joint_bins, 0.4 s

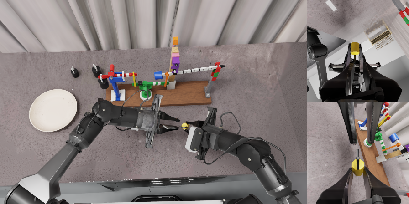R joints 26 57 -53 26 44 -74, 244 -112 188, 54 56 -63, 83 -24 50, 19. L joints -30 87 -77 -68 58 -62, 239 -62 233, -1 -92 -39, 83 -22 51, 16. Camera 2 9 852, 45 -1 -89, -3 -100 0

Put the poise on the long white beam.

128 128 128 128 128 128 0 133 125 129 129 134 128 43
